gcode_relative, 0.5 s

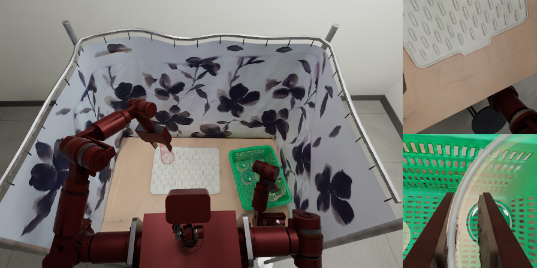R 328 -440 136, 3 -52 -86, -98 -18 7, 9. L 443 132 353, -11 -28 -95, -36 -88 30, 74. Camera -106 -15 1338, 53 -3 -85, -4 -100 2

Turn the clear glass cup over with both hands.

T1 G91 G1 X10.3 Y1.0 Z26.7 A0.0 B0.0 C0.0 S0.0
T2 G91 G1 X2.0 Y0.6 Z0.3 A0.1 B0.3 C-0.1 S74.0
